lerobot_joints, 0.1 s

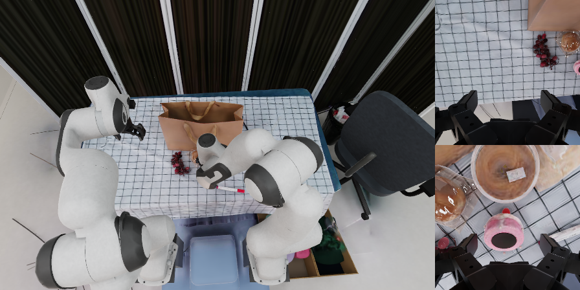R joints 10 10 25 -149 -13 158 34, 352 13 73, 2 -1 -100, -54 -84 0, 85. L joints 13 -29 0 -140 0 111 -30, 384 335 349, 0 0 -100, -4 -100 0, 85. Camera -128 -19 1227, 48 -1 -88, 0 -100 0
{"right_j1.pos": 10.2, "right_j2.pos": 9.5, "right_j3.pos": 24.6, "right_j4.pos": -149.2, "right_j5.pos": -13.2, "right_j6.pos": 157.8, "right_j7.pos": 34.3, "right_grip.pos": 100, "left_j1.pos": 12.8, "left_j2.pos": -29.0, "left_j3.pos": -0.2, "left_j4.pos": -140.5, "left_j5.pos": 0.0, "left_j6.pos": 111.4, "left_j7.pos": -30.1, "left_grip.pos": 100}

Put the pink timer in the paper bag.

{"right_j1.pos": 12.5, "right_j2.pos": 15.5, "right_j3.pos": 21.7, "right_j4.pos": -146.9, "right_j5.pos": -17.3, "right_j6.pos": 160.4, "right_j7.pos": 38.4, "right_grip.pos": 100, "left_j1.pos": 12.8, "left_j2.pos": -29.0, "left_j3.pos": -0.2, "left_j4.pos": -140.5, "left_j5.pos": 0.0, "left_j6.pos": 111.4, "left_j7.pos": -30.1, "left_grip.pos": 100}
